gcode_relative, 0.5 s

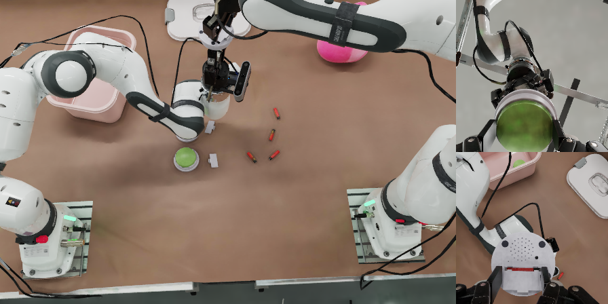R 336 -30 492, 13 20 -97, 77 -64 -2, 48. L 345 -17 444, 0 -4 100, 96 -29 -1, 66. Camera -272 -23 1195, 39 -1 -92, -5 -100 -1

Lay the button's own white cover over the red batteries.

T1 G91 G1 X-0.2 Y-0.2 Z-0.4 A0.0 B0.0 C0.0 S7.7
T2 G91 G1 X0.4 Y0.2 Z-0.3 A-0.1 B0.1 C0.0 S27.5
